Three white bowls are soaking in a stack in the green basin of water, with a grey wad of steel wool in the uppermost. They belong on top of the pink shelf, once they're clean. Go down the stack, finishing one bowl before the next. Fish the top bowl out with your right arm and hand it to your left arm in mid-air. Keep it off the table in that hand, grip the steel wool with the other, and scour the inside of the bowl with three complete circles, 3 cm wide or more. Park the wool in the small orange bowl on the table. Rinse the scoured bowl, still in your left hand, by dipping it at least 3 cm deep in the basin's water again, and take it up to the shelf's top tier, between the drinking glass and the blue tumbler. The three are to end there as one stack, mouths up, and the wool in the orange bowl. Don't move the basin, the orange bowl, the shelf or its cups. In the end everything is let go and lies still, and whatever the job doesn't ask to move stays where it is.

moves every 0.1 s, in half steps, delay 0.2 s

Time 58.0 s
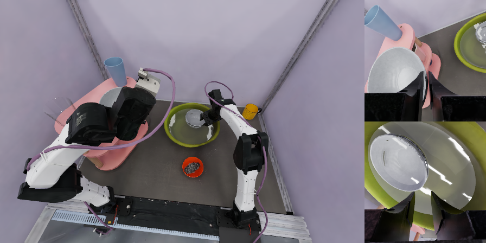C552 R539680387493591541544539419028 L466598345502529596589544485007

L487498509496502500494
L470494521494502499494
L448492536490502497494
L433484546487502495494
L440480539491506493494
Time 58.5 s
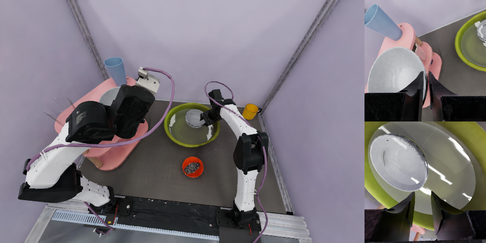C552 R539680387493591541544539419028 L463599347501532595588545484007

L446478540493508491494
L450488544491510493494
L462488542495510492494
L463486546497508492494
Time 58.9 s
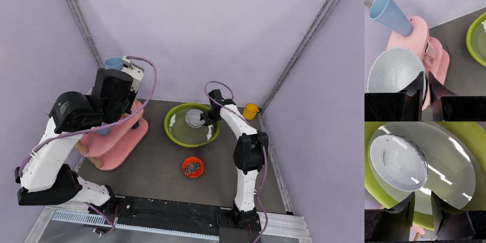C552 R539680387493591541544539419028 L450598354497538592589543485007

L467488550497510492494
L477484547499510490494
L468484556499508490494
L476490557499510490494
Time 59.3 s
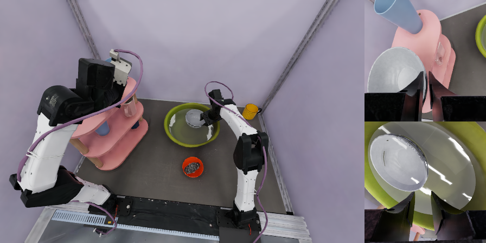C552 R539680387493591541544539419028 L439599360494543590590542485007

L482494556499510492494
L485502550499508492494
L497504543501510492494
L502502538503510492494
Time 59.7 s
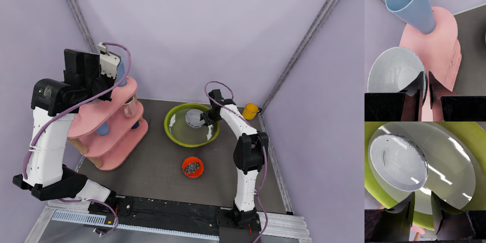C552 R539680387493591541544539419028 L431599366493547588591540486007

L507506531505508491494
L515512531505508493494
L519512528509508491494
L517492522515506490494
